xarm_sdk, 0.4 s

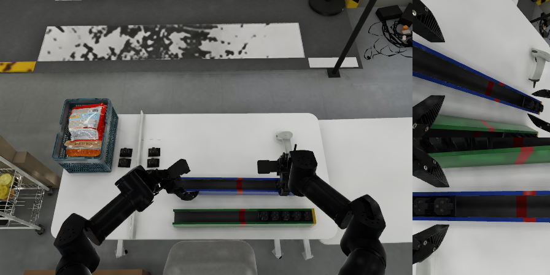R 484 -303 66, 0 0 -100, 100 -5 0, 72. L 502 55 76, 22 -59 -78, -94 -34 0, 94. Camera 70 6 1362, 45 0 -90, -4 -100 -1
right.set_servo_cartesian([483.7, -303.5, 66.5, -179.9, -0.1, 87.2])
right.set_gripper_position(656)
left.set_servo_cartesian([502.3, 54.5, 76.3, -179.9, -38.6, -69.9])
left.set_gripper_position(850)

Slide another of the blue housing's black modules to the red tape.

right.set_servo_cartesian([483.8, -303.3, 66.5, -179.9, -0.1, 87.1])
right.set_gripper_position(652)
left.set_servo_cartesian([501.9, 37.8, 61.6, -180.3, -38.2, -79.2])
